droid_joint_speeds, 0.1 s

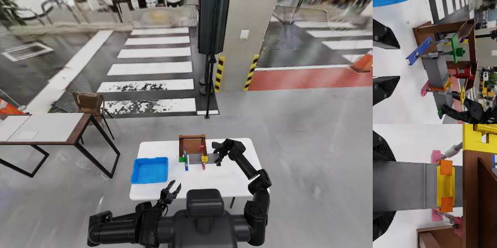R joints -53 -33 49 -71 11 23 81, 548 -179 166, 0 40 -92, 100 0 0, 72. L joints 0 79 -64 -133 38 -18 35, 325 144 206, 81 -47 -34, -50 -87 0, 44. Camera -84 47 1376, 65 1 -76, -2 -100 -3

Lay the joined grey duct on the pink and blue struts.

[0.00, 0.04, 0.01, -0.01, 0.01, 0.03, -0.01, 0.70, 0.00, 0.00, 0.00, 0.00, 0.00, 0.00, 0.00, 0.57]
